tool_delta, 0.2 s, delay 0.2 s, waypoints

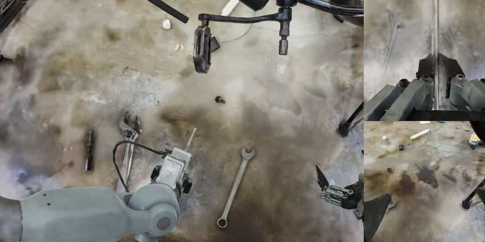R 324 1090 161, -24 57 78, 95 0 30, 101. L -8 1283 166, 15 91 39, 93 1 -38, 9. Camera 1332, 0 98 21, 100 0 0

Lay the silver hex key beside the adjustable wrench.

L498492517513500471491
